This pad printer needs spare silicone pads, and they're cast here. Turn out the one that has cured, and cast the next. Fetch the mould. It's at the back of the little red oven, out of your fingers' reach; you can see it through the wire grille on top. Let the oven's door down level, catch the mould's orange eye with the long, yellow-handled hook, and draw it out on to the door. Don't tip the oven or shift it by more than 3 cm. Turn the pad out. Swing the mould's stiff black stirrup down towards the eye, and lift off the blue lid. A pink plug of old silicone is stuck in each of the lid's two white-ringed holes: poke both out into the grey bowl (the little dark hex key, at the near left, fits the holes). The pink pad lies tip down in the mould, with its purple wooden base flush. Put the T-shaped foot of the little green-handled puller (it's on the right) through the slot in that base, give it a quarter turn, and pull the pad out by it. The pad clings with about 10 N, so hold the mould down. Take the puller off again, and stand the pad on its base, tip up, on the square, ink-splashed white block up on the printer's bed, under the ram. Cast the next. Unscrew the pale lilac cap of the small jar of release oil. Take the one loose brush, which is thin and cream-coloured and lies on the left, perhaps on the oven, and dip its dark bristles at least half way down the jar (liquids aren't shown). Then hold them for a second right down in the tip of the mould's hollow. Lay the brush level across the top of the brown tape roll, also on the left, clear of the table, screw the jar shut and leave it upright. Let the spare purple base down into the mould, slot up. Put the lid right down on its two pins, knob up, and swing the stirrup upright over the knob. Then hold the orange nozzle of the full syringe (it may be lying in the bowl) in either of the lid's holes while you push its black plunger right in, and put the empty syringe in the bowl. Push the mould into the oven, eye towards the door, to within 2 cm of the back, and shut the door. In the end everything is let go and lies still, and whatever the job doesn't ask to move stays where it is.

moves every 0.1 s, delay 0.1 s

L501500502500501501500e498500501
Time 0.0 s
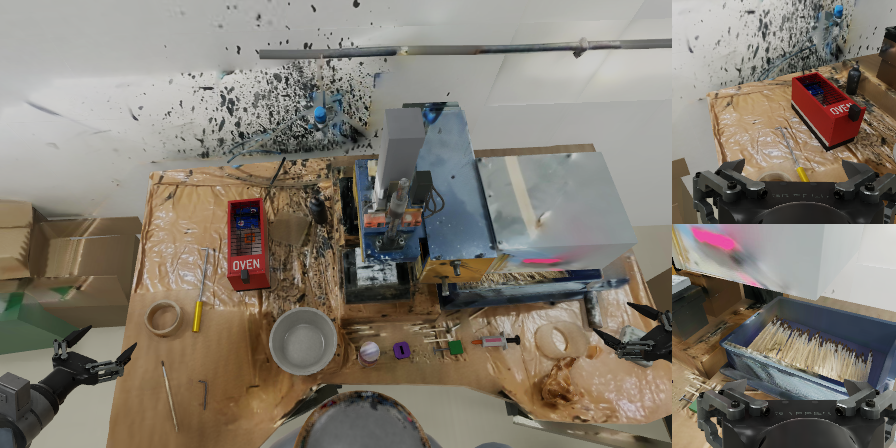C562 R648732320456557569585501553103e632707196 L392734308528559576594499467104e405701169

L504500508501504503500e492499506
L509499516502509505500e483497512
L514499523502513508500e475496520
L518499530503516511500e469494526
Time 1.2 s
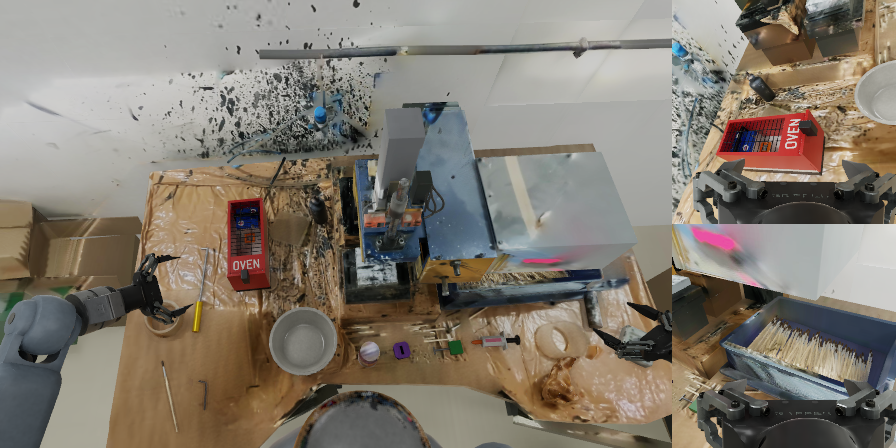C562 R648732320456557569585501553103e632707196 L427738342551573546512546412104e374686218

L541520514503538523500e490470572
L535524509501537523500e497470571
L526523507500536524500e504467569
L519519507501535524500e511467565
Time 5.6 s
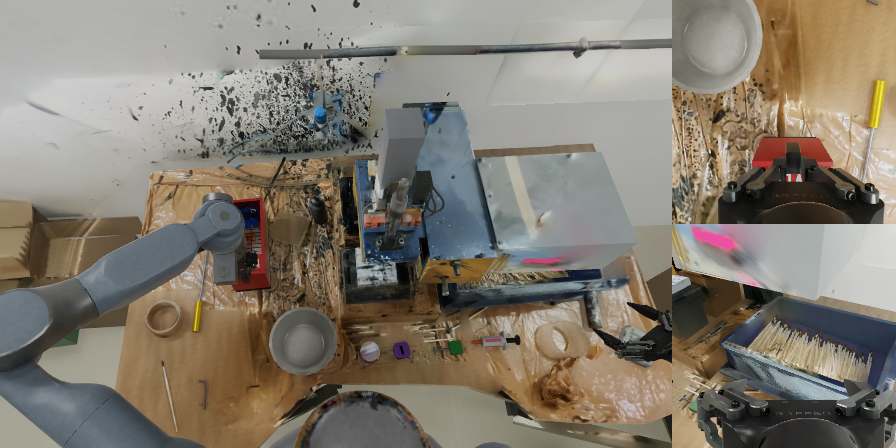C562 R648732320456557569585501553103e632707196 L448763355497600508401498487016e390657285

L501503487502500500504
L503505475504500500500
L505510466504500501500
L505514465504501501500
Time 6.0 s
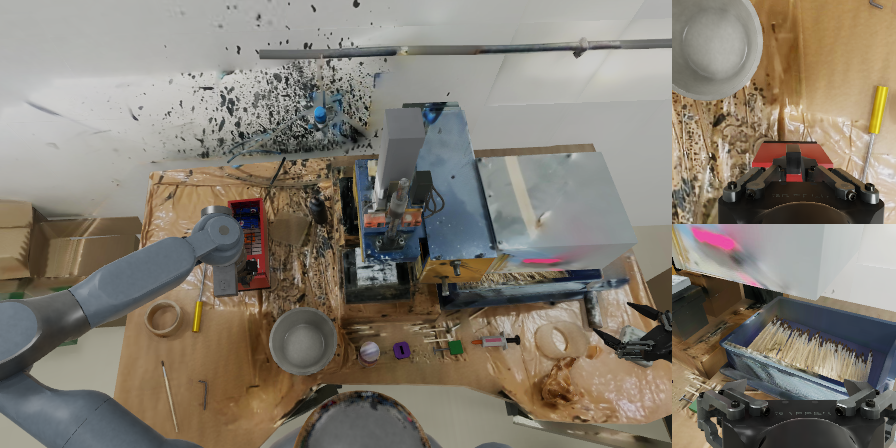C562 R648732320456557569585501553103e632707196 L448764349497599515401499486016e387658281

L505520465504501501500
L505523466503501501500
L505528468502501500500
L504530471503500500500
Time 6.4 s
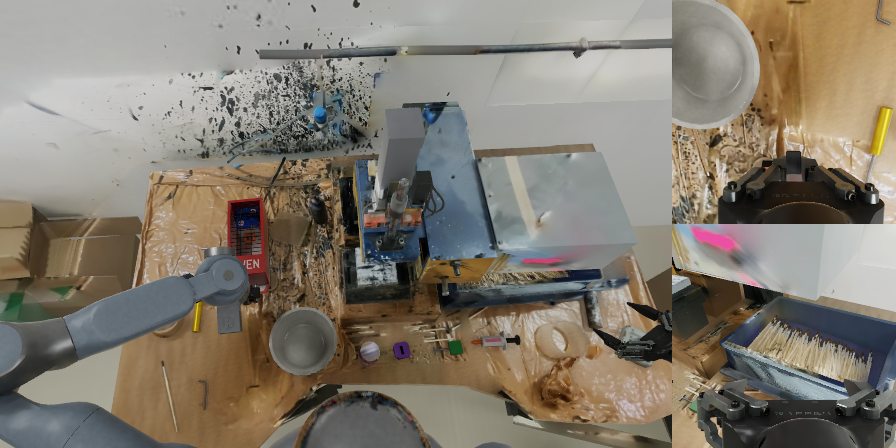C562 R648732320456557569585501553103e632707196 L449771338496597523401499487016e382662275

L504532475504500500500
L503533478503500501500
L502521486
L501519490501501500500
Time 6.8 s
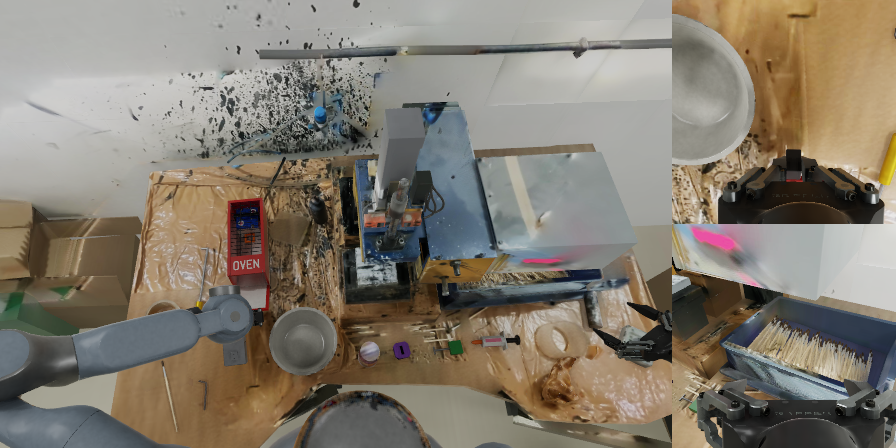C562 R648732320456557569585501553103e632707196 L450781332495596529401499486016e381667275

L501522492502501500500
L501522491502500500500
L500513494
L500512496
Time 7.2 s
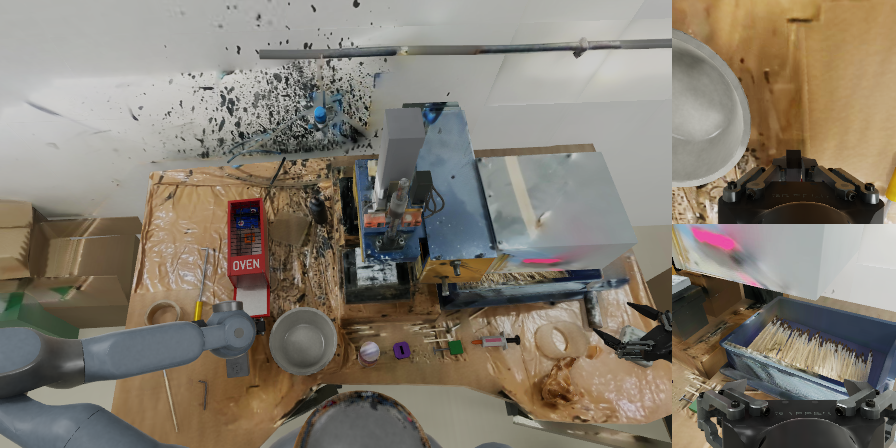C562 R648732320456557569585501553103e632707196 L450787331495594533401499487016e381670276

L500513497501500500500
L500513497
L500510498
L499508498500500500500
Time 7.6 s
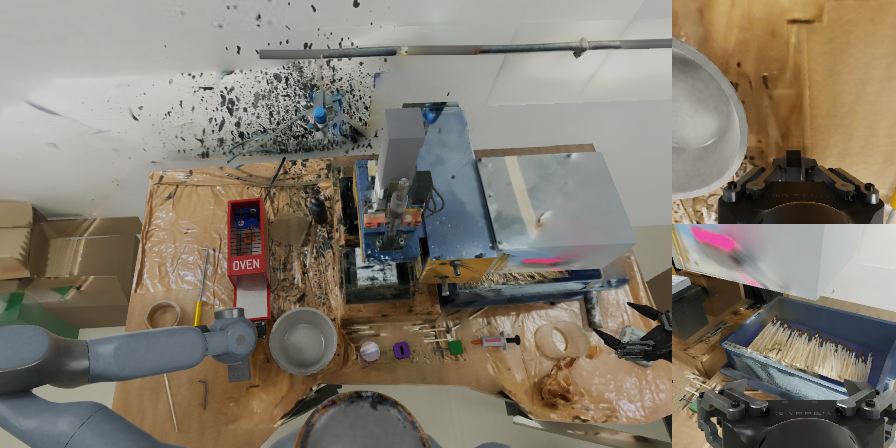C562 R648732320456557569585501553103e632707196 L450791330495594534401499487016e382672278

L499507499
L499507499501500500500
L499508499
L499507499
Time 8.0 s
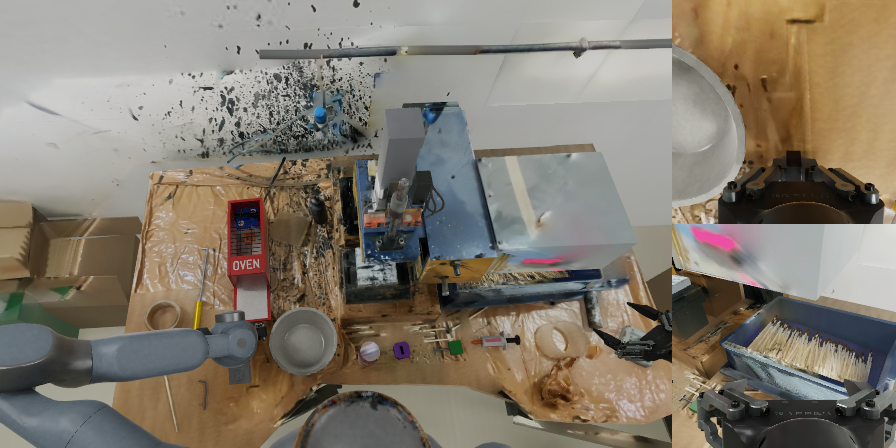C562 R648732320456557569585501553103e632707196 L451793330495593536401499487016e382673278

L499506499
L499504499
L499502499
L499502499
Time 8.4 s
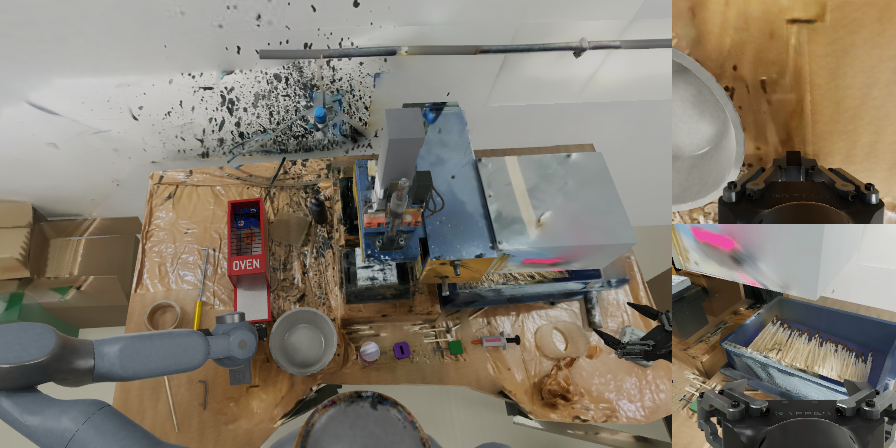C562 R648732320456557569585501553103e632707196 L451795330495593535401500487016e382674279

L499502499
L499502499
L499502499
L499502499
L499502499
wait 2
L500500499500499501530
L500500499500499501530
L502499500500500500521
L502498500500501499505
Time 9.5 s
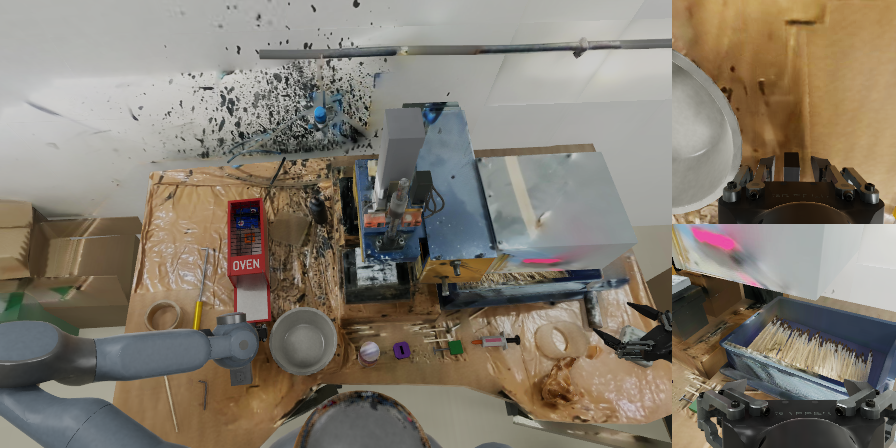C562 R648732320456557569585501553103e632707196 L450795330494593535401499486044e382673279

L502481500
L501463501
L504454504
L504454503
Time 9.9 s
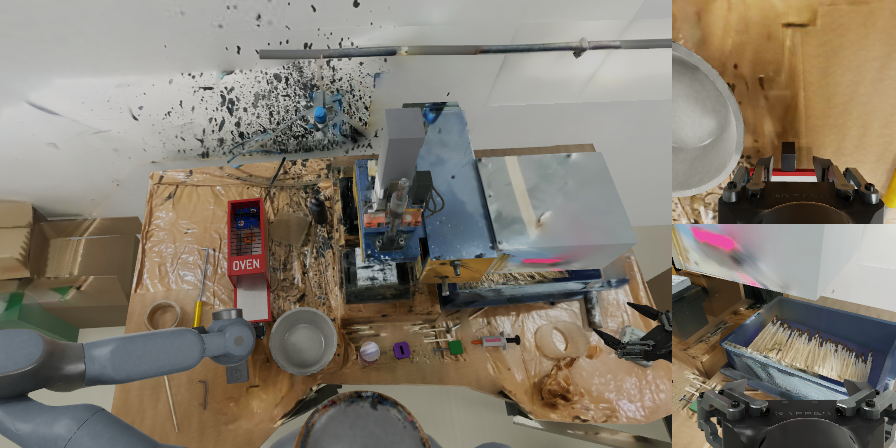C562 R648732320456557569585501553103e632707196 L449785329494594534401498487044e380670274

L504471503
L504488503
L502497499
L502497500
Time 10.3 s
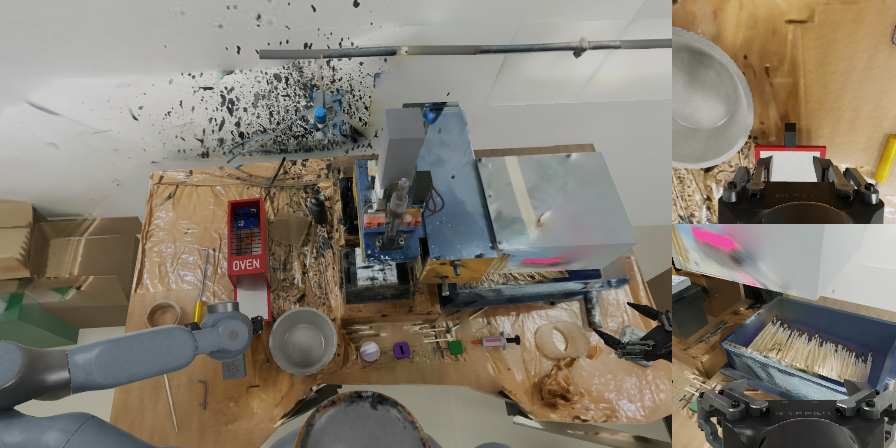C562 R648732320456557569585501553103e632707196 L450778330494594535401499487044e379667270

L501497500
L501497501
L502498501
L502498501
L502498500
L502498500
L502498501
L502498500
L502498500
L502498501
L502498500
L502498500
L502498501
L502498500
L502498500
L502498501
L502498500
L502498500
L502498501
L502498500
L502498500
L498499505e500498499
L486502516502502500500e499494495
L469506529504504501500e497489488
L451510533503504501500e496486482
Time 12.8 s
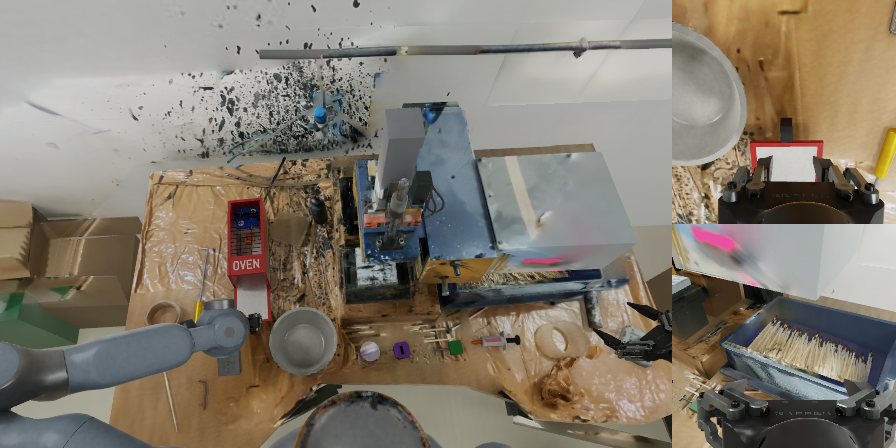C562 R648732320456557569585501553103e632707196 L445780335496593537400499491044e378665268

L439511528500504501500e496486478
L432511519498503501500e496487477
L435510508497501500500e496490478
L445508500497500500500e497493482
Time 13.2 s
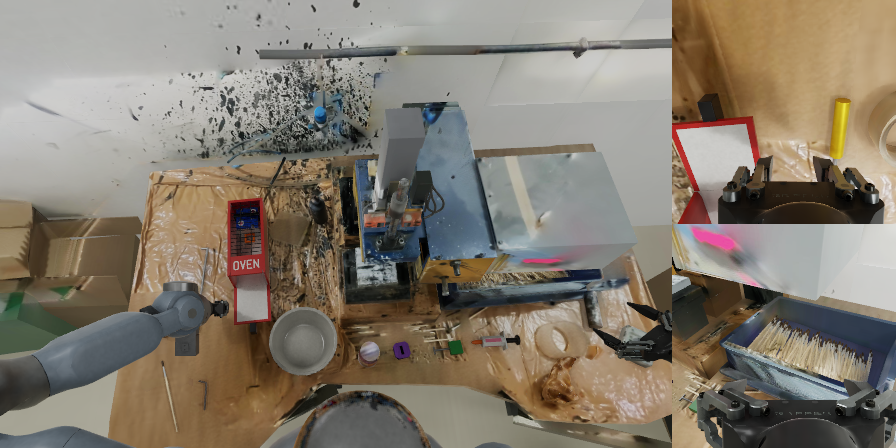C562 R648732320456557569585501553103e632707196 L421786343498594534400499498044e377661261

L465503499498500500500e498496488
L486499501e499499495
L498497503
L502498502
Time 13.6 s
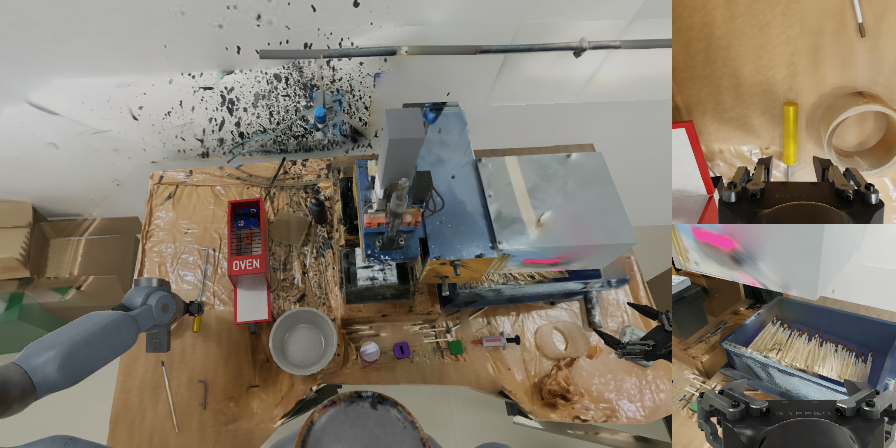C562 R648732320456557569585501553103e632707196 L411788342498595532400499497044e376659257

L502498502
L502498502
L502498502
L502498502
L502498501
L502498501
L502499501
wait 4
L501507502
L501514503
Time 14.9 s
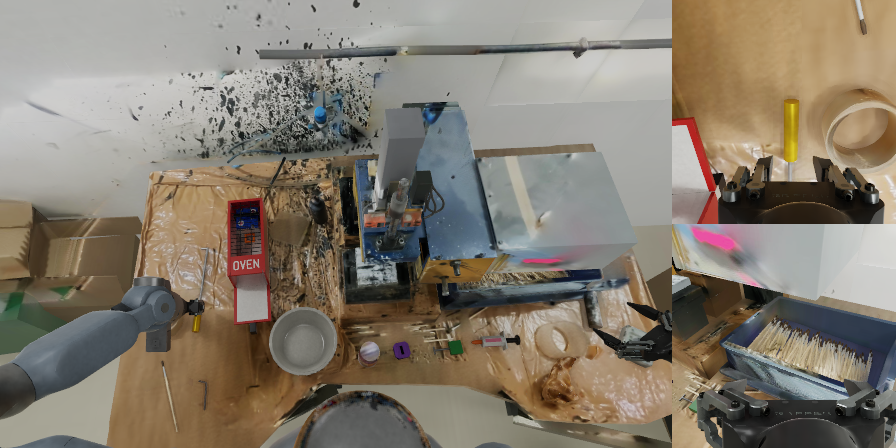C562 R648732320456557569585501553103e632707196 L412788343498595533400499498044e376659258

L499515503
L499510503
L499508503
L499507503
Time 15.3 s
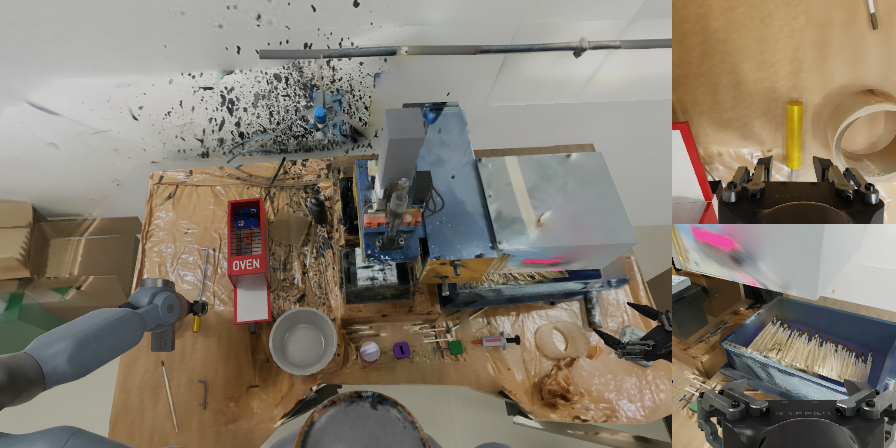C562 R648732320456557569585501553103e632707196 L412793344498595532400499498044e377660263

L499507502
L499505502
L499505501
L499505502
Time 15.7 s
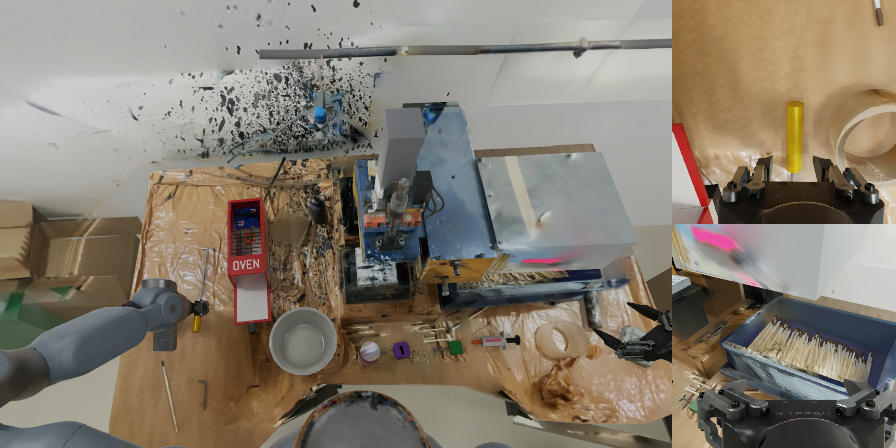C562 R648732320456557569585501553103e632707196 L412795345498595532400499498044e378660265

L499505502
L499504502
L499502501
hold
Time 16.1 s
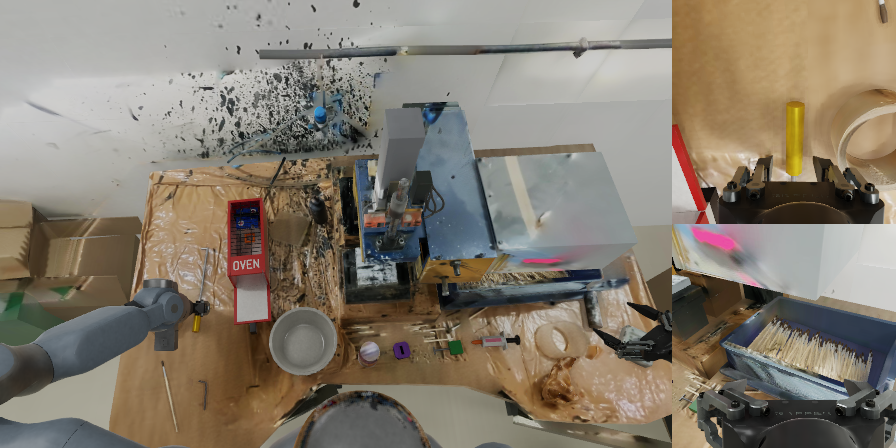C562 R648732320456557569585501553103e632707196 L412797345498595532400499498044e379661266

hold
hold
L499500501500500500460
L499500500500500500460
L500500500500500500468
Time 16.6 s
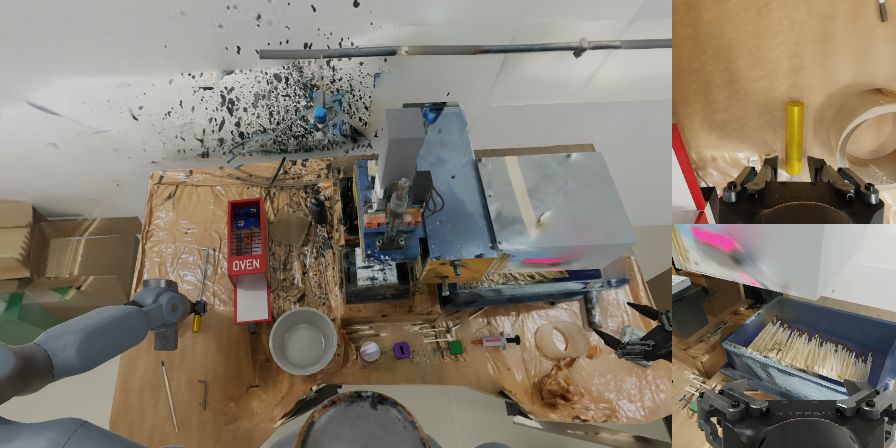C562 R648732320456557569585501553103e632707196 L412797346498595532400499498018e378661266

L500500500500500500483
L500500500500500500483
L500500500500500500483
L500476500
L500452500
L502463504
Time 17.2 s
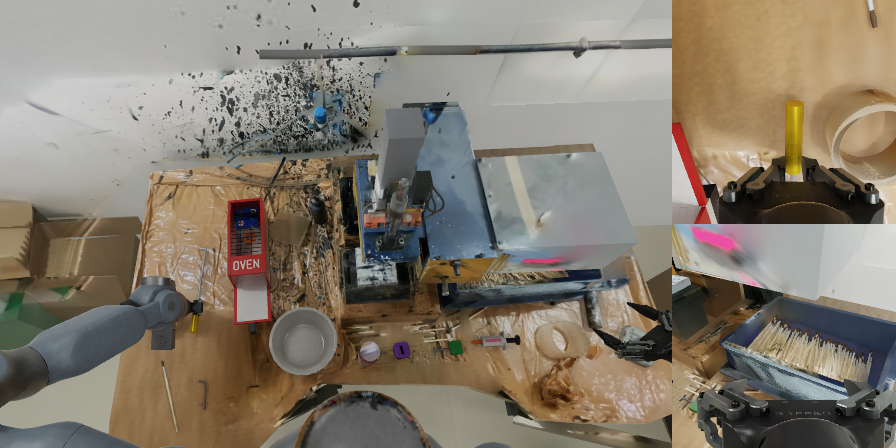C562 R648732320456557569585501553103e632707196 L411788345498595531400498497018e378659263

L503488502
L500501497
hold
hold
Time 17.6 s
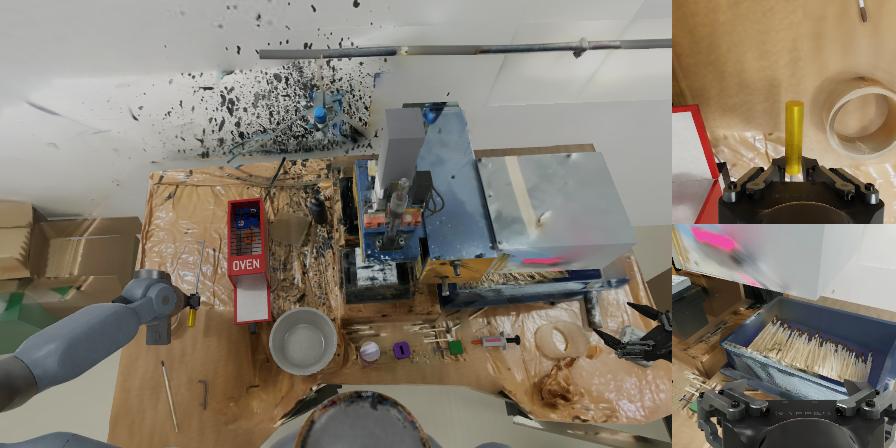C562 R648732320456557569585501553103e632707196 L412785346498595532400499498018e377657258

hold
L501501498e500499500
L504503493500500497490e501496498
L509506486499500494490e501493496
L511508481499500492490e501491494
L515508477500500490490e502489492
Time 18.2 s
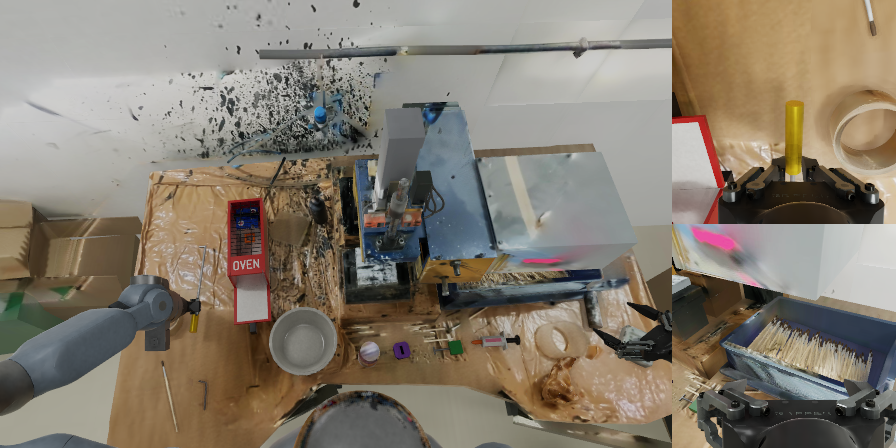C562 R648732320456557569585501553103e632707196 L415787341506595531400507497018e377655256

L516507471501500489490e502487489
L519505468501500487490e502485487
L520501466501499485490e503486486
L520497466502498485490e503486485
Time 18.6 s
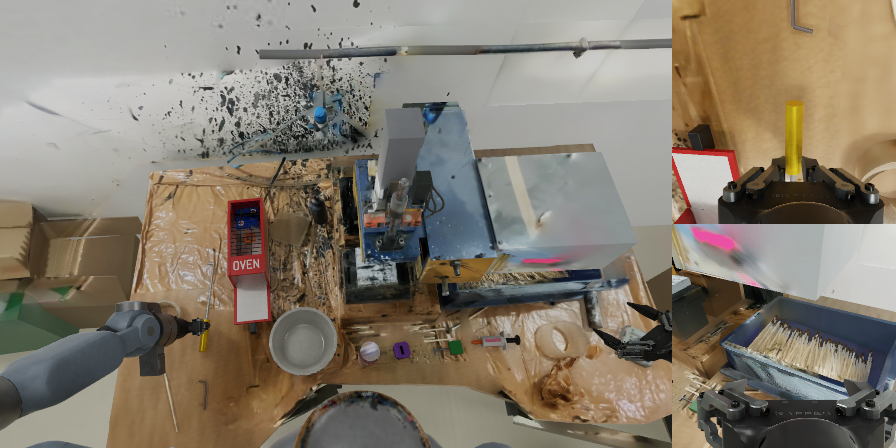C562 R648732320456557569585501553103e632707196 L423789328525591532404527496018e377650252

L520494467502498485490e503487484
L521490469503498485490e503489484
L519487473503497486490e503490485
L518486475503498488490e503491486
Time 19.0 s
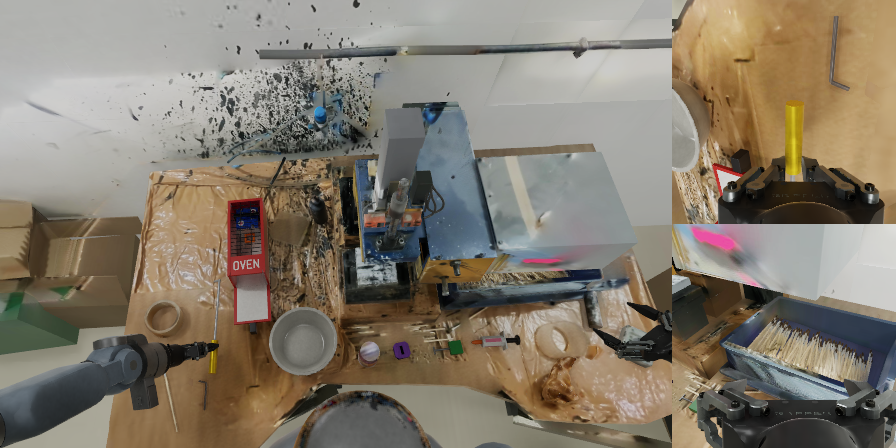C562 R648732320456557569585501553103e632707196 L430786315543582537413549494018e378646246

L515487481503498490490e502493488
L512489486503498492490e502495491
L507492492502499496490e501497494
L503497496e501498498
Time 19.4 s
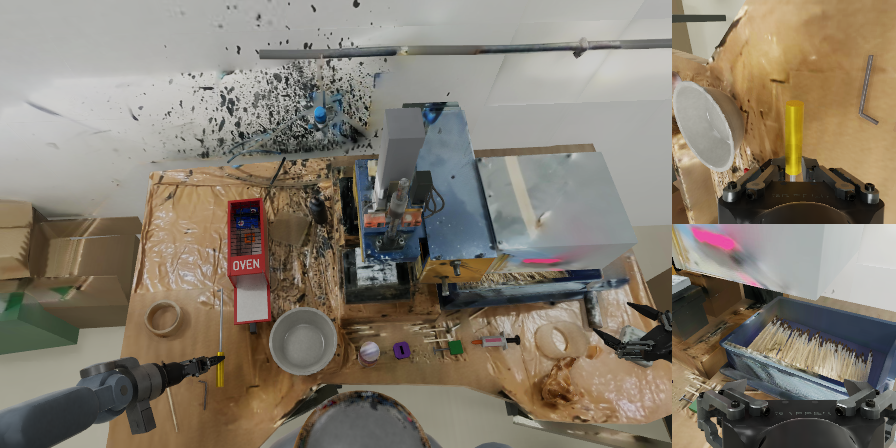C562 R648732320456557569585501553103e632707196 L435782308551576541419558493018e379644242

L501498500
hold
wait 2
L502500500500501498490e500500503
L506499499499501495490e500502509
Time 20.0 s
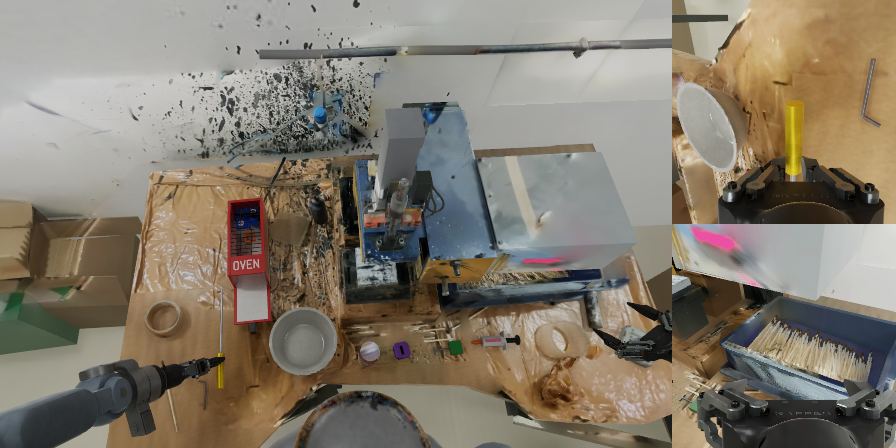C562 R648732320456557569585501553103e632707196 L436781308553575541420560494018e379644243

L509499499498500492490e500503517
L514498500498500489490e500505525
L517498502498500486490e500509531
L519497503498500484490e500513534
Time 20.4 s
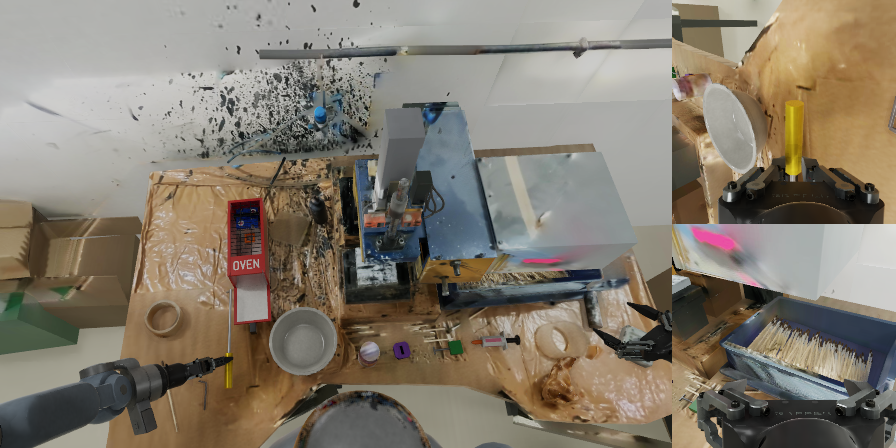C562 R648732320456557569585501553103e632707196 L443779309565565538432573493018e379646251

L519496504499499483490e500517534
L518495505499499483490e501520533
L516495505499499484490e501521529
L513496505500498486490e501520524
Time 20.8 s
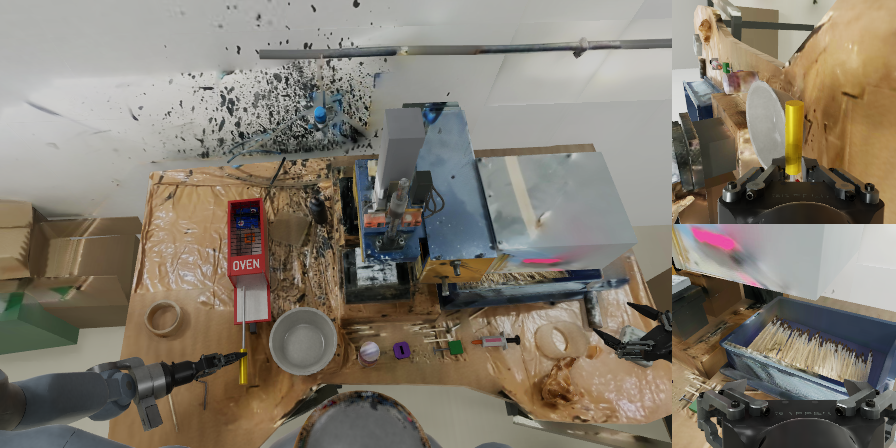C562 R648732320456557569585501553103e632707196 L451776311579547539453588490018e380653263

L509498503500498489490e501517517
L505500501500499494490e500511510
Le501503504
hold
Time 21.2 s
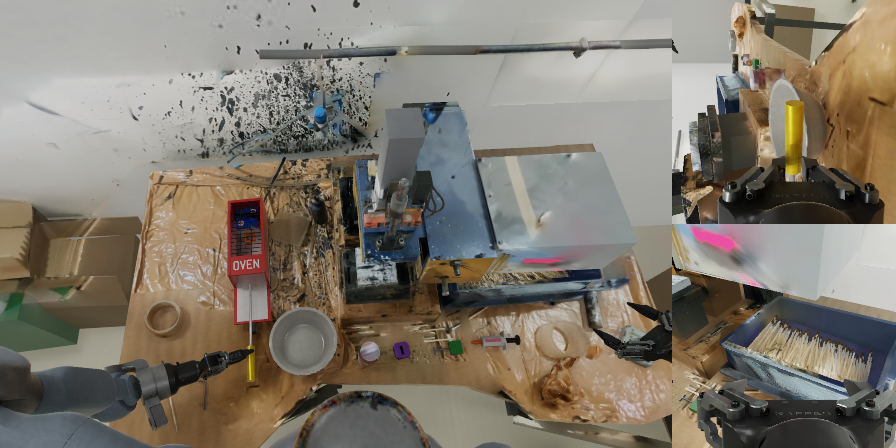C562 R648732320456557569585501553103e632707196 L454775312583538540463592489018e380658269

hold
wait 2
L497500516
L495501530
L495502531
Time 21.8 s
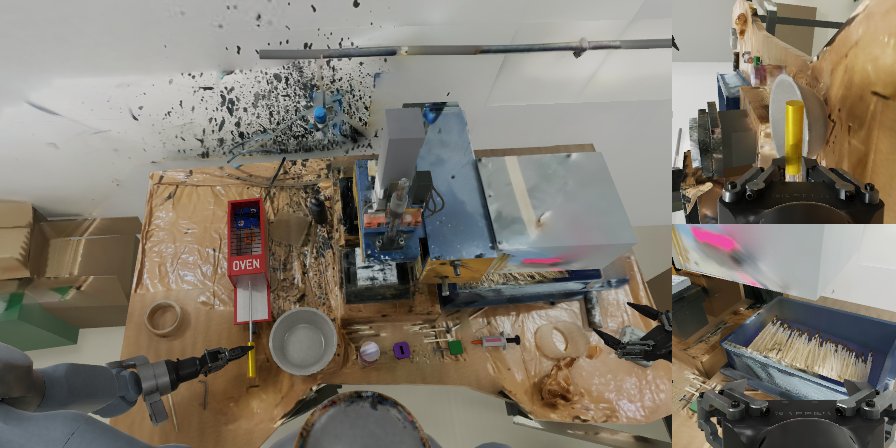C562 R648732320456557569585501553103e632707196 L454775318583538540463592489018e381659271

L494503529
L494503533
L494503530
L494503529
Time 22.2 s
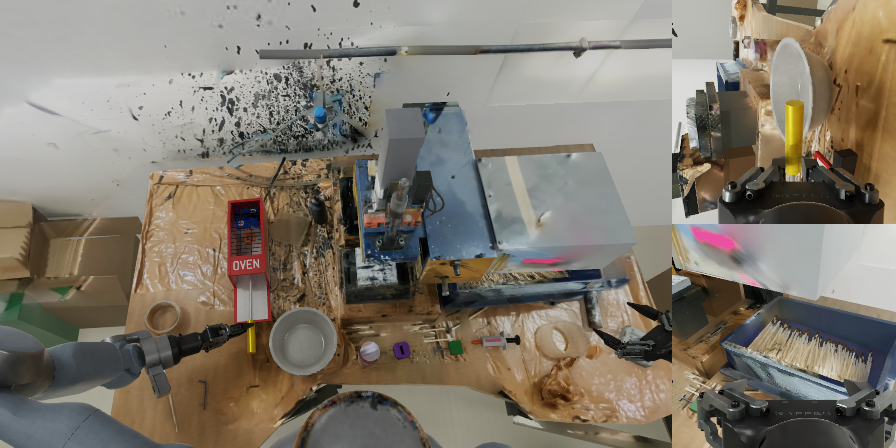C562 R648732320456557569585501553103e632707196 L452775330583538540463592490018e383661276

L494503533
L495501531
L495502527
L495503525
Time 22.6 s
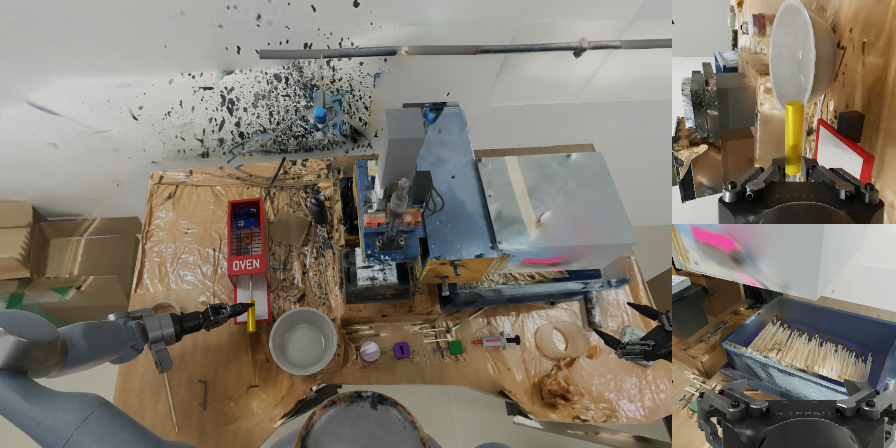C562 R648732320456557569585501553103e632707196 L451776342583538540463592489018e386663281

L496502523
L496502518
L496501512
L497505506
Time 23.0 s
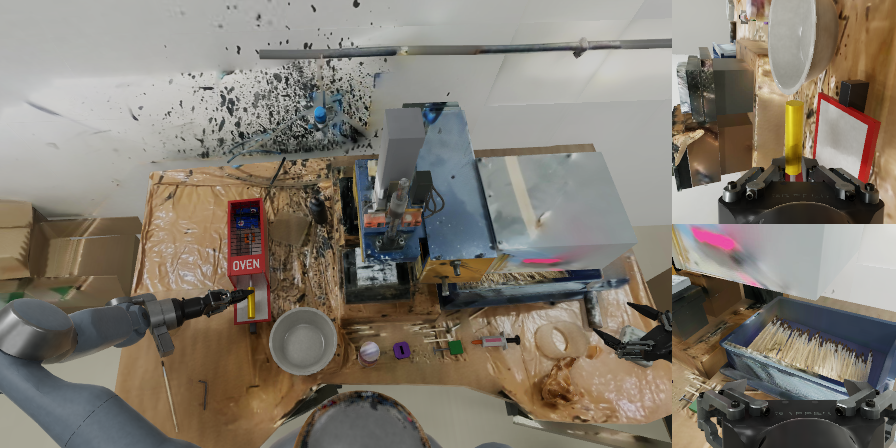C562 R648732320456557569585501553103e632707196 L450777350583538540463592490018e388665285

L499509501
L499509499
L499506500
L499505501
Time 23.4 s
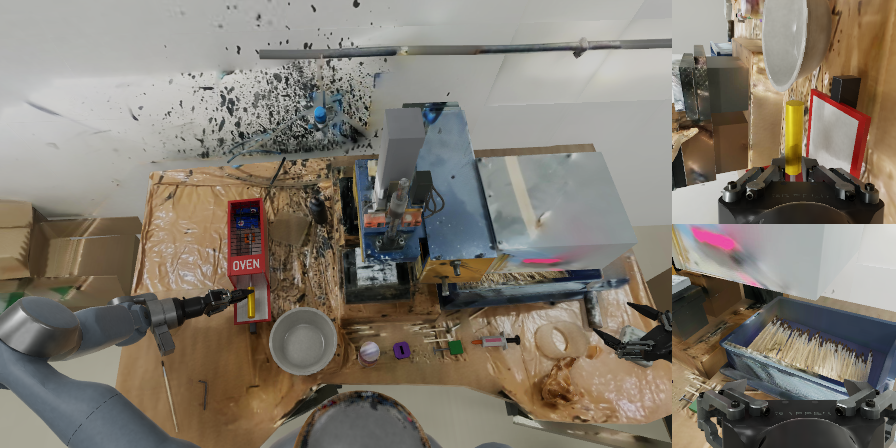C562 R648732320456557569585501553103e632707196 L450780350583538540463592489018e388667287

L499505501
L499505501
L499505500
L500504500
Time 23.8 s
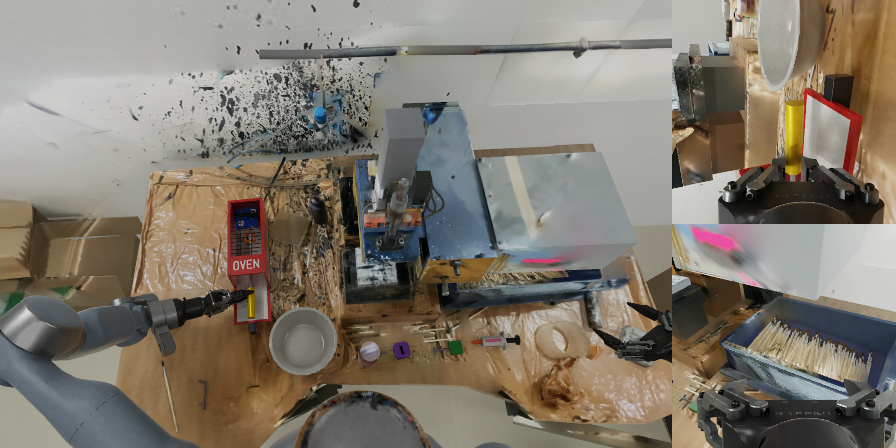C562 R648732320456557569585501553103e632707196 L450782350583538540463592490018e389669288

L500502500
hold
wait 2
L500501497
L501501494
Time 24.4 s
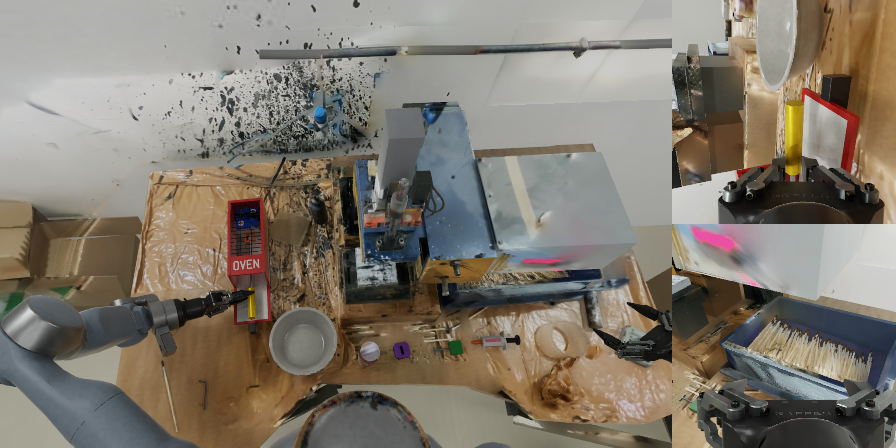C562 R648732320456557569585501553103e632707196 L450782351583538540463592490018e389669288

L502500488
L502500484
L503500475
L505500468
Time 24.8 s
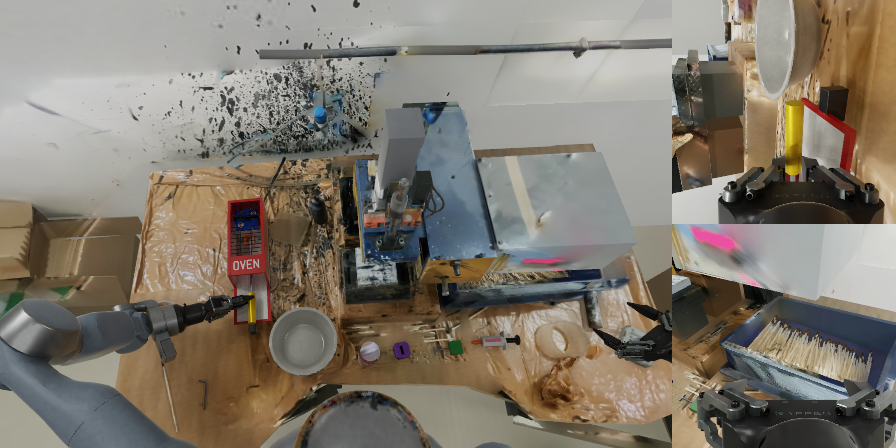C562 R648732320456557569585501553103e632707196 L450782345583538541462592490018e387668285

L506500463
L507499462
L506499470
L507499470
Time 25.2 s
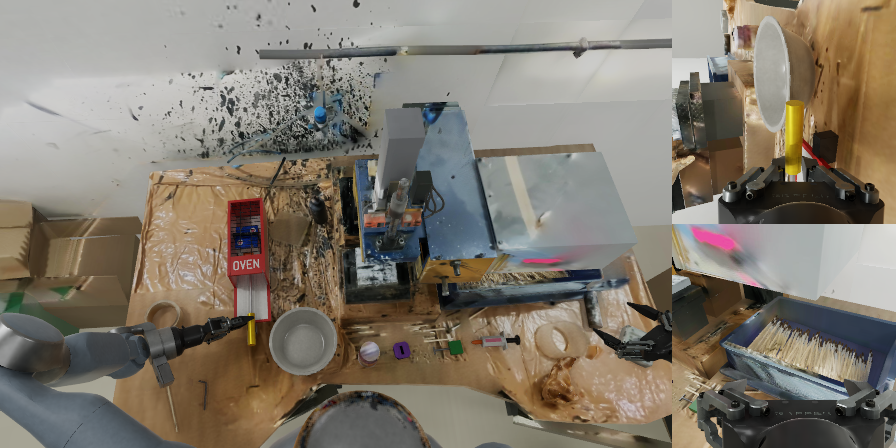C562 R648732320456557569585501553103e632707196 L452782331583538540462592490018e384666279

L507500466
L506500467
L506499468
L506499465
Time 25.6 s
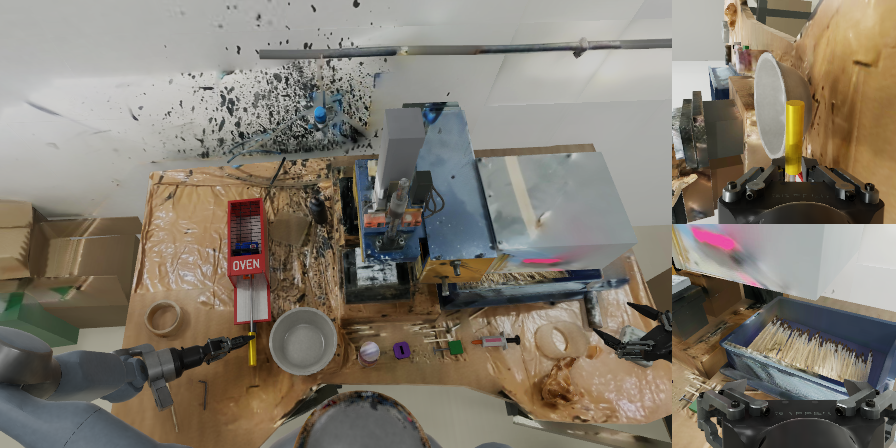C562 R648732320456557569585501553103e632707196 L453782319583539540462592490018e381666275

L507499468
L507499469
L507499465
L506499472
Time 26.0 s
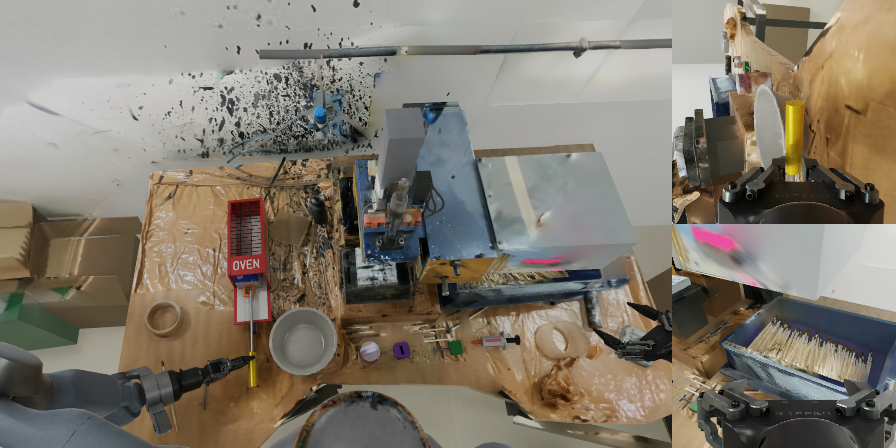C562 R648732320456557569585501553103e632707196 L454783306583539540462592490018e379665270

L507498476
L507499474
L512499474
L517499479
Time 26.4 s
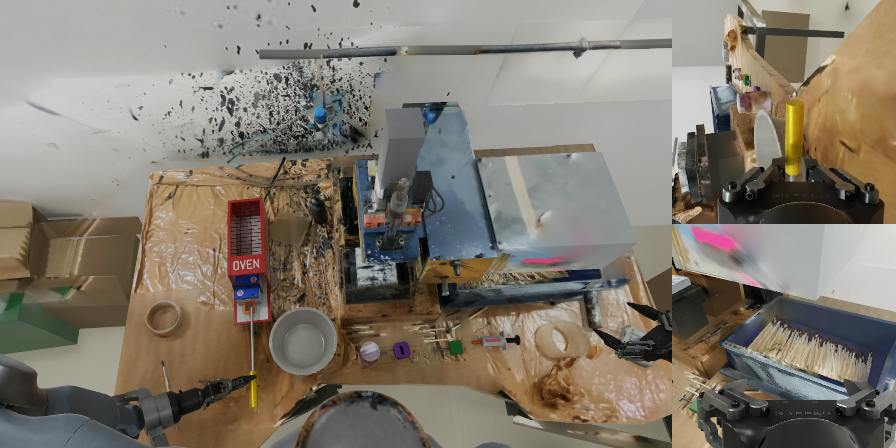C562 R648732320456557569585501553103e632707196 L457782296583539541462592490018e378666268

L518499484
L517499486
L508498494
L501496498
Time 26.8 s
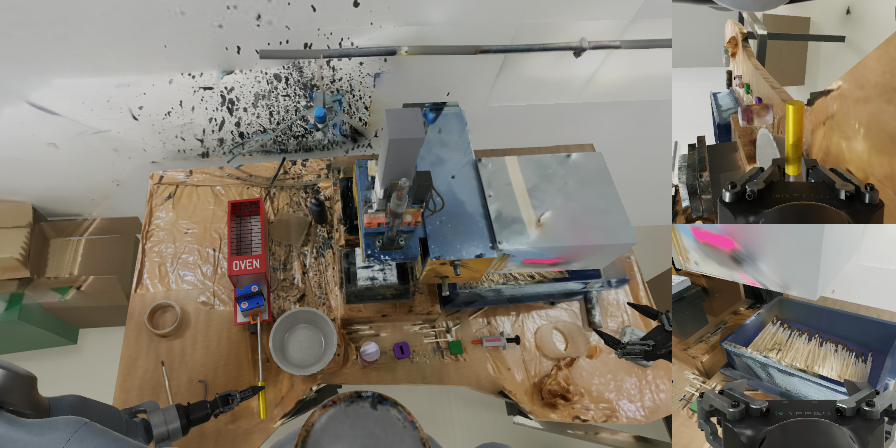C562 R648732320456557569585501553103e632707196 L462782292583539540462592490018e378666268

L499487500
L500478500
L502461499
L503449497
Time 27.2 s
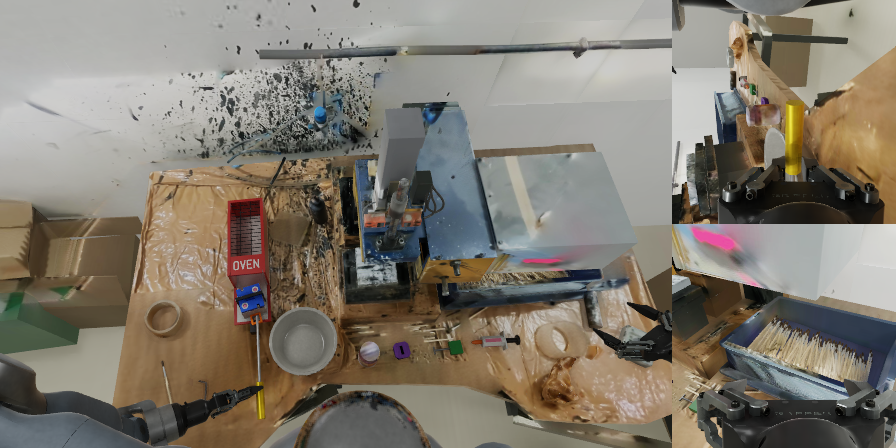C562 R648732320456557569585501553103e632707196 L461774291583539540462592489018e381659270

L504466498
L503489499
hold
hold
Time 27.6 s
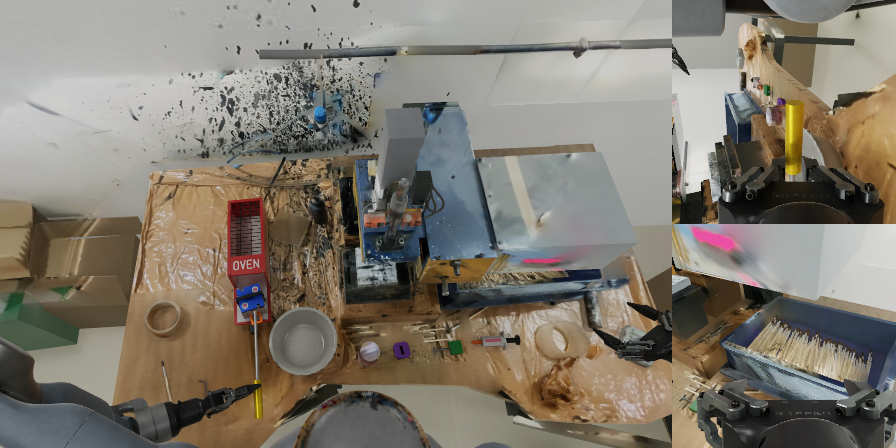C562 R648732320456557569585501553103e632707196 L461765291583539540462592490018e386647272

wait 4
L493499507503498506490
L485499514505496513490
L482499516506495516490
L483499515506496516490
L483500515505496516490
